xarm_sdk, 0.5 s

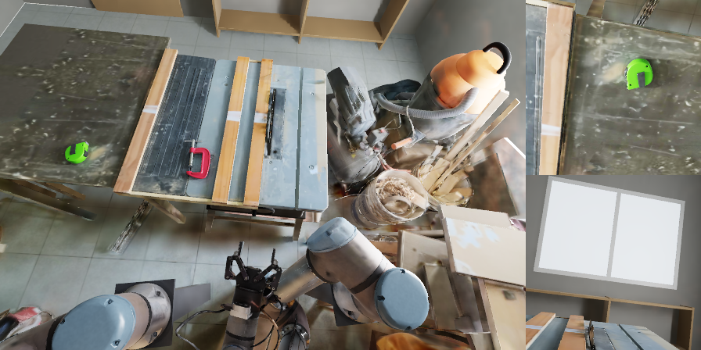R 147 -22 75, 95 -28 10, -29 -95 13, 88. L 375 528 438, 50 0 -86, -1 100 -1, 87. Camera 74 4 751, 39 -8 -92, -8 -100 5
right.set_servo_cartesian([146.8, -22.3, 75.1, 53.3, -80.7, 109.9])
right.set_gripper_position(850)
left.set_servo_cartesian([375.0, 528.3, 437.7, -179.4, 30.3, -179.2])
left.set_gripper_position(846)

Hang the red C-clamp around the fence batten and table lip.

right.set_servo_cartesian([122.9, -76.6, 2.1, 111.2, -89.7, 41.1])
